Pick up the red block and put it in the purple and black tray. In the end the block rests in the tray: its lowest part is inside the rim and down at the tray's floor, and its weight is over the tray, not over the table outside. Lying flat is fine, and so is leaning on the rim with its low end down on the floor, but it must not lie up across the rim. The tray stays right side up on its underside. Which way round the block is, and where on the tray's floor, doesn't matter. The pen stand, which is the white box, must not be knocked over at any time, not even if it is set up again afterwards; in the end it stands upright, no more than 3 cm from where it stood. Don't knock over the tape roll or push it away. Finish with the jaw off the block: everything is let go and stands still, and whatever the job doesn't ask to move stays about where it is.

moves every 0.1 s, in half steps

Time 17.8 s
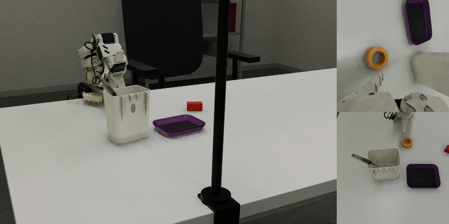C518 R473568496534578448480560577115

R516502505507496496481
R533500513514490493481
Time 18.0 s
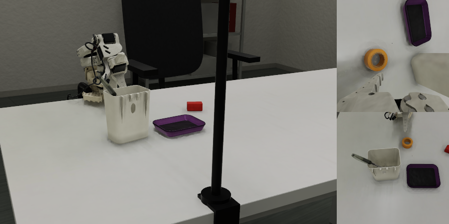C518 R475569497536579450481558579105

R554504522526486494468
R568502524529484495478
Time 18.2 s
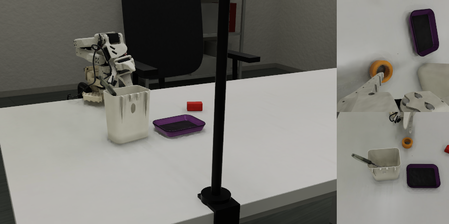C518 R480569499539583460479550584086

R549500518519486497487
R548500521518490500478
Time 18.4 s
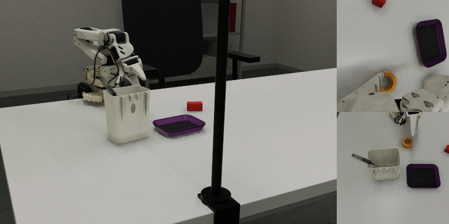C518 R485570501540586467477544587076

R567498523522494500481
R565502523521492503487
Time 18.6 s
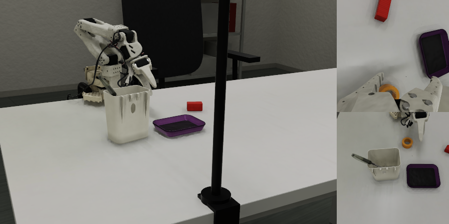C518 R491570503539589475476536590062

R565502523521498505478
R571502527522504505480
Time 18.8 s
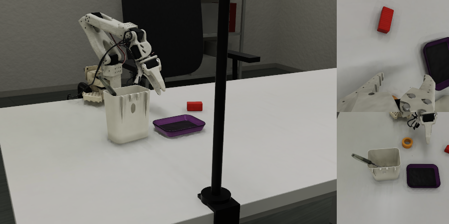C518 R497571505537591482477528593049

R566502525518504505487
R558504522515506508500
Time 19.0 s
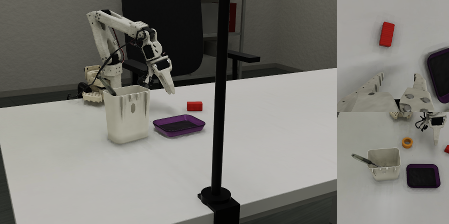C518 R503571506535593486480521596042

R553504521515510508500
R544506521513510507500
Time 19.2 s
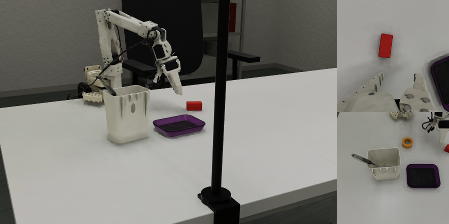C518 R507572508531594490484516598041

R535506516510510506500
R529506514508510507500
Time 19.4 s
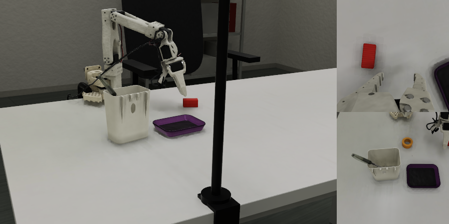C518 R510573508528596492489512599041

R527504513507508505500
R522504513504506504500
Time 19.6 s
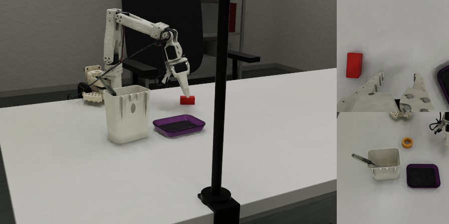C518 R512573509526596493493509599041

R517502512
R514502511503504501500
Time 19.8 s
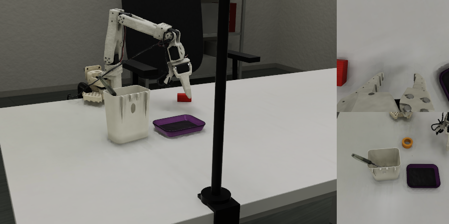C518 R513574509525597494495508600041

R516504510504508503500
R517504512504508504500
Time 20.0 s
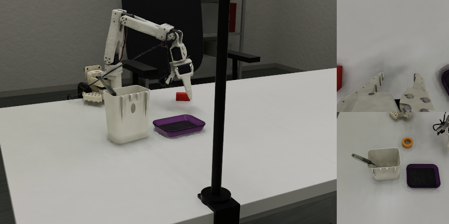C518 R514574510523597494499506600041

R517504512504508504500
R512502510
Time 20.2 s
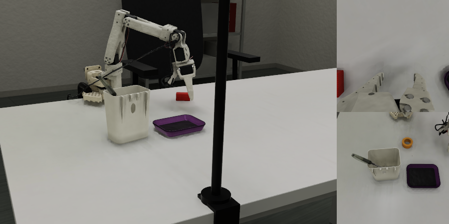C518 R515575510521598495503505600041

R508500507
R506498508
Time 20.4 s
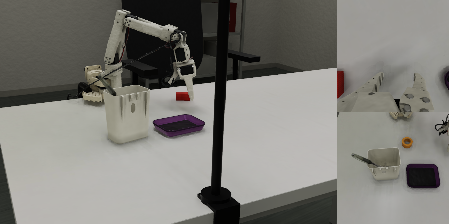C518 R515575510520598495503505600041

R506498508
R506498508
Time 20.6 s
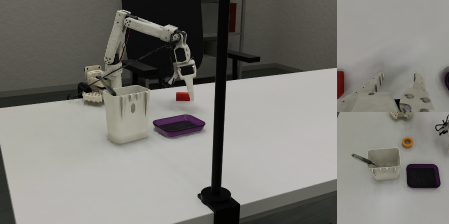C518 R516575510521598495503505600041

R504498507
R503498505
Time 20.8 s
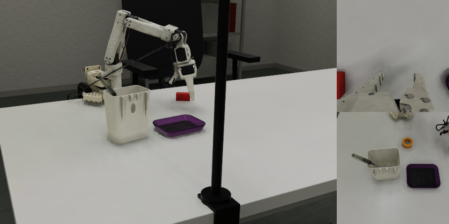C518 R516575511521598495502505600041

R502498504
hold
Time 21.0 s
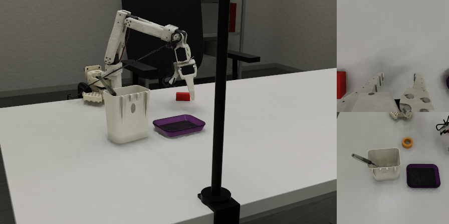C518 R516575511521598495502504600041

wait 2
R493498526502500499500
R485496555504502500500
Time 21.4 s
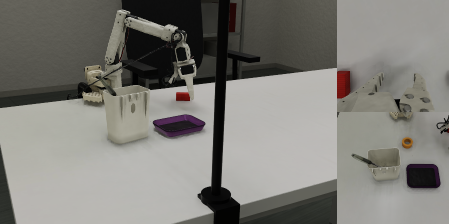C518 R515575515520598497503503600041

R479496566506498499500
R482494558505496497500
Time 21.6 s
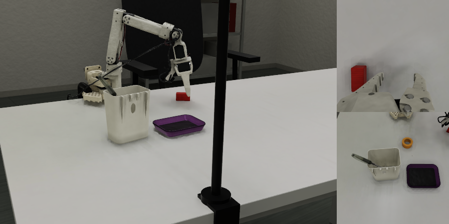C518 R513575521520598499502501600041

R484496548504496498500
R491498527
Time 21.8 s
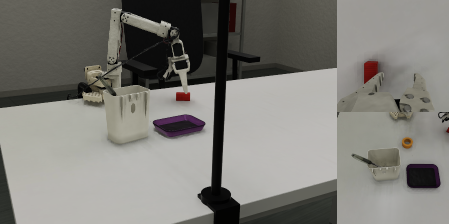C518 R512574525520598500501500600041

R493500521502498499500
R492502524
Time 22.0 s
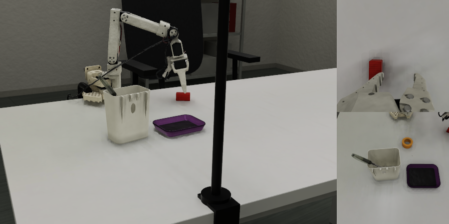C518 R511574528520598501501499600041

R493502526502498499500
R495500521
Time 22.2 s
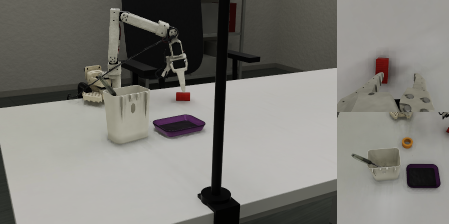C518 R510574530520598502500498600041

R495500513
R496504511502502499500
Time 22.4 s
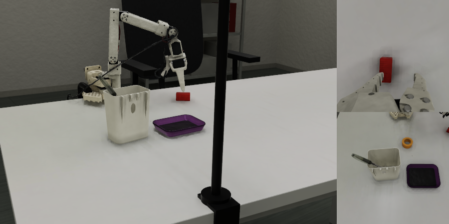C518 R510574531520598502501498600041

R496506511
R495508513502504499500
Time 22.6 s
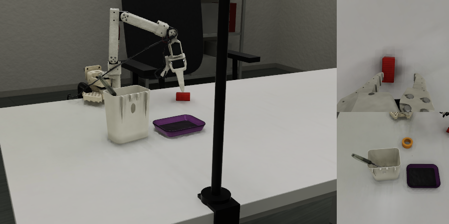C518 R510575533520598503502497600041

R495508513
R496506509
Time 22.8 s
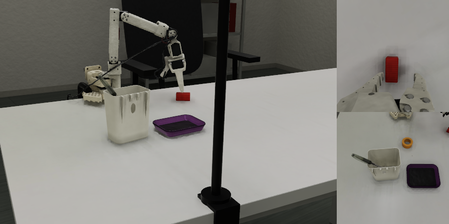C518 R510575534520598503503496600041

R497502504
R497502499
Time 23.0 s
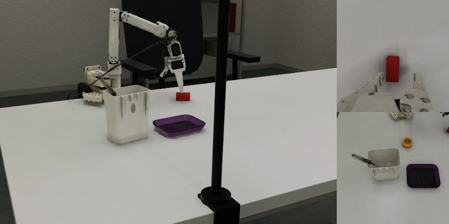C518 R509576534520598503503496600041

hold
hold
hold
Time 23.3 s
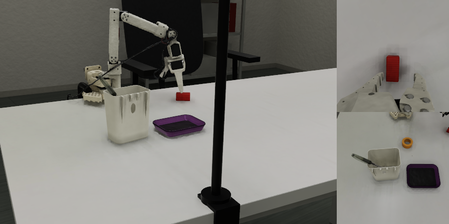C518 R509576534520598503503496600041

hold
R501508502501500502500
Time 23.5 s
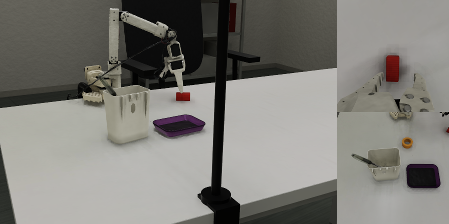C518 R509576534521598503503496600041

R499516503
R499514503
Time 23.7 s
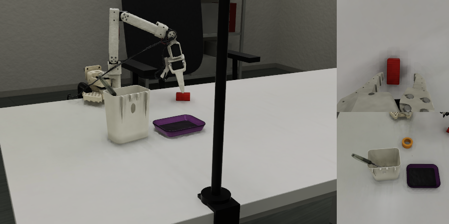C518 R510576534523597504503496600041

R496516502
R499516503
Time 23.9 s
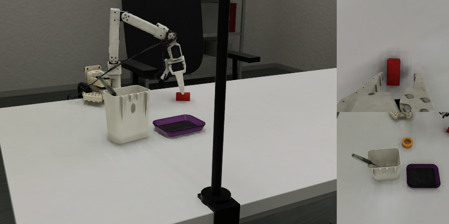C518 R510577534523597504503496600041

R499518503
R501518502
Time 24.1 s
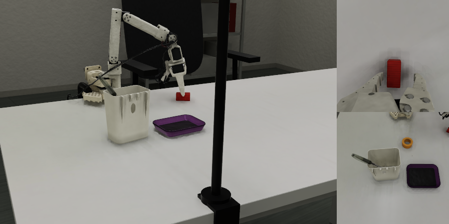C518 R511579535522597504503496600041

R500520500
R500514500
